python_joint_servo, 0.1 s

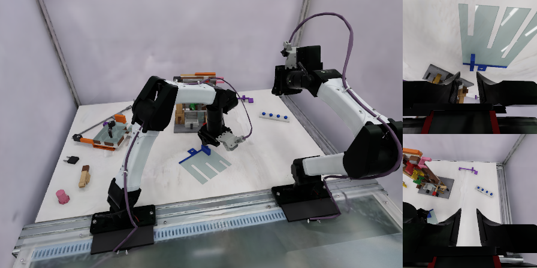R joints 2 49 55 -32 0 0, 288 -295 273, 90 4 -44, 4 -100 0, 38. L joints -56 121 98 -62 0 91, 271 -28 68, 4 -7 -100, -55 83 -8, 41. Camera -472 137 727, 76 -14 -63, -17 -98 0
right.servo_j([0.037, 0.851, 0.957, -0.555, -0.008, -0.006])
right.gripper.move(0.038)
left.servo_j([-0.970, 2.116, 1.717, -1.085, 0.007, 1.590])
left.gripper.move(0.041)

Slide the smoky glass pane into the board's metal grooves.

right.gripper.move(0.039)
left.servo_j([-0.984, 2.148, 1.742, -1.156, 0.010, 1.613])
left.gripper.move(0.042)
